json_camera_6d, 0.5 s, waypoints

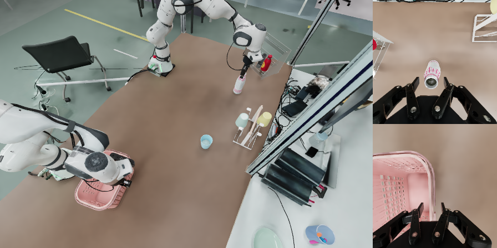R -332 306 872, -7 50 86, 95 30 -9, 55. L 422 -369 1260, 0 53 85, -49 74 -46, 74. Camera 1060, 0 -53 -85
{"right": {"position": [-0.332, 0.306, 0.872], "rotation": [0.300, -0.814, 0.497, 0.951, 0.295, -0.090], "gripper": 0.055}, "left": {"position": [0.422, -0.369, 1.260], "rotation": [0.874, 0.414, -0.254, -0.486, 0.742, -0.461], "gripper": 0.074}}

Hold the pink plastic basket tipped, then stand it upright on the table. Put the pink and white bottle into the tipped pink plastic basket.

{"right": {"position": [-0.333, 0.305, 0.873], "rotation": [0.300, -0.814, 0.497, 0.951, 0.296, -0.090], "gripper": 0.000}, "left": {"position": [0.422, -0.368, 1.262], "rotation": [0.874, 0.414, -0.254, -0.486, 0.742, -0.463], "gripper": 0.003}}
